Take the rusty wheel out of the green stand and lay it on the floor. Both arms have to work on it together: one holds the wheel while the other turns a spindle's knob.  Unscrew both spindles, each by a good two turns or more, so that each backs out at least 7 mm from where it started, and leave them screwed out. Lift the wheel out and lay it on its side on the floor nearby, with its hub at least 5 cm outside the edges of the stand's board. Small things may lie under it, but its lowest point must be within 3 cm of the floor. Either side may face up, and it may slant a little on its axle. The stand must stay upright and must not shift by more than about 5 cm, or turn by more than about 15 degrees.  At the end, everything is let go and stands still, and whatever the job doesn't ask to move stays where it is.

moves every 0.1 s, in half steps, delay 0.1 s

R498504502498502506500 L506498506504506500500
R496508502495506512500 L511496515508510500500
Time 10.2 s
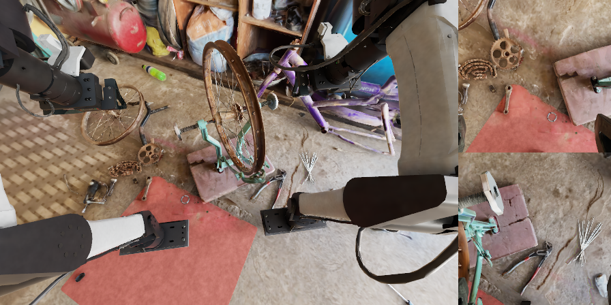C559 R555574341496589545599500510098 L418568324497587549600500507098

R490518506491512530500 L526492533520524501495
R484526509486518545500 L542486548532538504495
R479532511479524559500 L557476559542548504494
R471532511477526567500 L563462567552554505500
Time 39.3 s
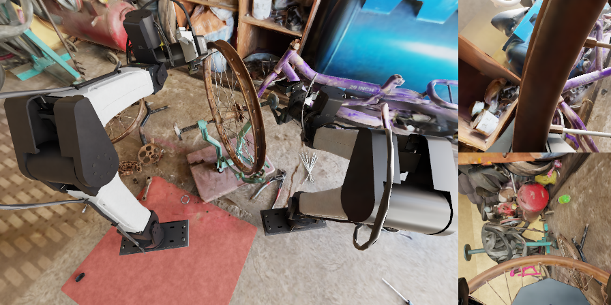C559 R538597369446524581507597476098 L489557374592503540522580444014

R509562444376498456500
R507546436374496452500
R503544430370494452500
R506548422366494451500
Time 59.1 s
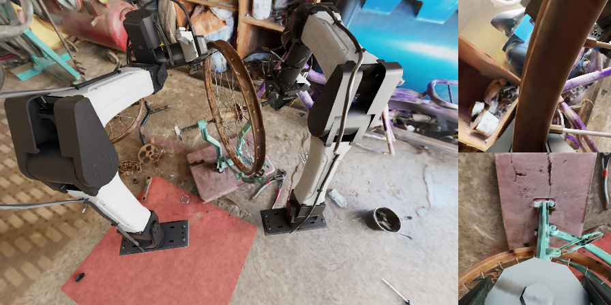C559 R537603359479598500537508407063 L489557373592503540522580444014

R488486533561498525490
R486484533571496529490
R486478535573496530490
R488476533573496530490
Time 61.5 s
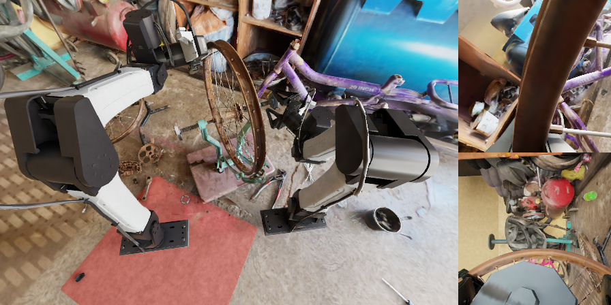C559 R535599366444495583493600501090 L489557373592502540522580444014

R516534501468498490509
R522538499445498479505
R526532499431496469500
R520530491416494464500
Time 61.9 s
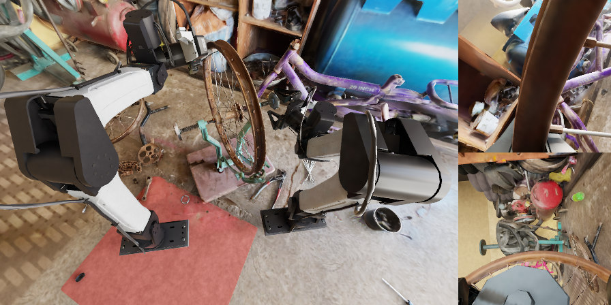C559 R537598367446510584500599488098 L489557373592502540522580444014

R513550477398494461500
R510566460382496460500
R509562444372498456500
R507546436370496452500
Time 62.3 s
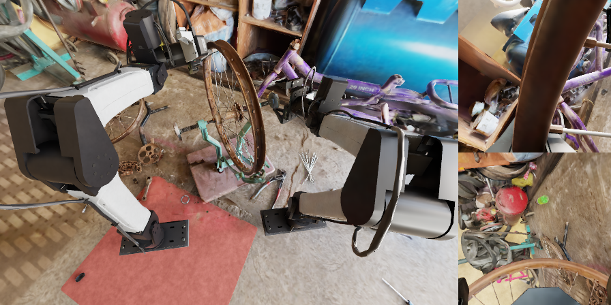C559 R541599369450541576512591459098 L489557373592502540522580444014

R503542430366494449500
R504546422362494449500
R506544412360496449500
R498538410368496452500
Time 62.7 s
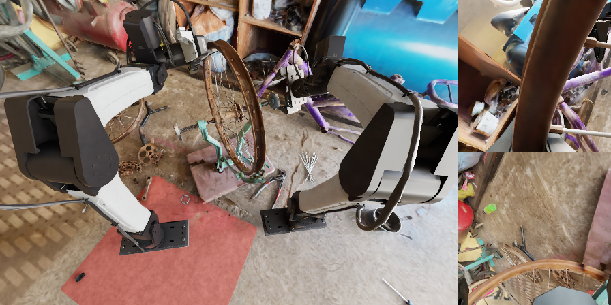C559 R541600370461578550527561425098 L489557373592502540522580444014

R494530408376496454500
R486526415404496463500
R486520421429498475500
R486510425451500488460
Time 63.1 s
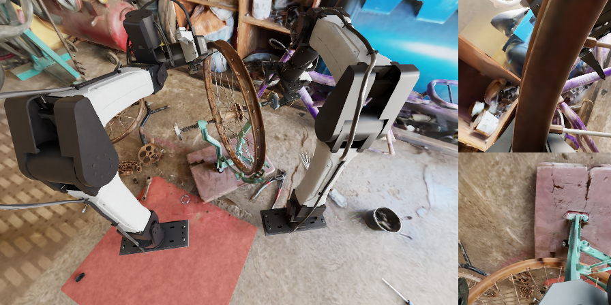C559 R540602368479597515538522410098 L489557373592502540522580444014

R485504433462502498460
R478500449474502507473
R467498468483500513494
R467496472485500513500
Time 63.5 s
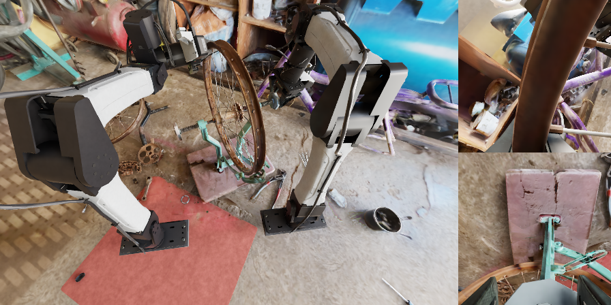C559 R542603362486599505538510408054 L489557373592502540522580444014

R465496476485500513500
R467496476485500513500
R467498476487500513500
R465496488501498518500
